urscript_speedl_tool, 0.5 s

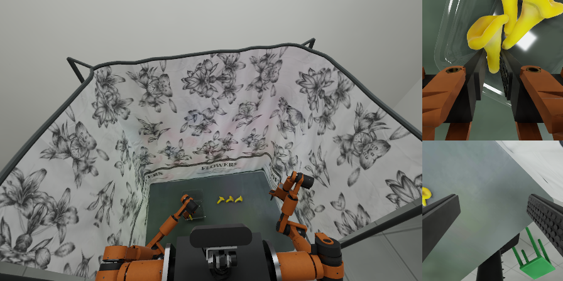R 396 1127 475, -1 100 -2, 74 0 -68, 73. L -181 1329 464, -1 100 2, 79 -1 61, 16. Camera 1347, -2 74 67, 100 2 0

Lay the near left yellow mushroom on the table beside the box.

speedl(in_tool([0.000, 0.000, 0.000, 0.00, 0.00, 0.00]), a=5) # right
rq_move(0) # right
speedl(in_tool([0.008, -0.004, -0.086, 0.00, 0.00, 0.00]), a=5) # left
rq_move(216) # left
